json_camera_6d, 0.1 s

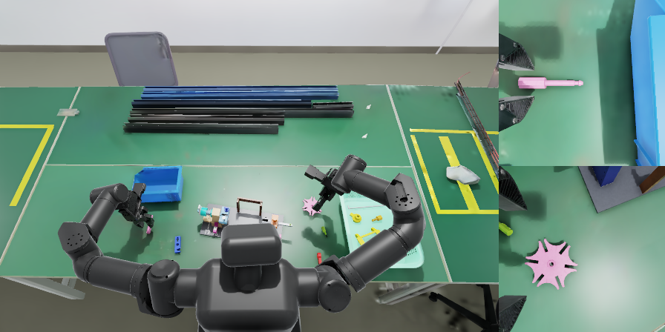R 318 156 1365, -14 46 88, 54 -71 46, 98. L -481 276 1402, 1 52 85, 100 1 -1, 34. Camera 1384, -1 -54 -84
{"right": {"position": [0.318, 0.156, 1.365], "rotation": [-0.833, -0.533, 0.150, 0.536, -0.709, 0.458], "gripper": 0.098}, "left": {"position": [-0.481, 0.276, 1.402], "rotation": [0.011, -0.852, 0.524, 1.000, 0.005, -0.013], "gripper": 0.034}}

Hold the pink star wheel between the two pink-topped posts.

{"right": {"position": [0.313, 0.166, 1.411], "rotation": [-0.788, -0.542, 0.292, 0.615, -0.664, 0.427], "gripper": 0.098}, "left": {"position": [-0.481, 0.276, 1.402], "rotation": [0.011, -0.852, 0.524, 1.000, 0.005, -0.013], "gripper": 0.035}}
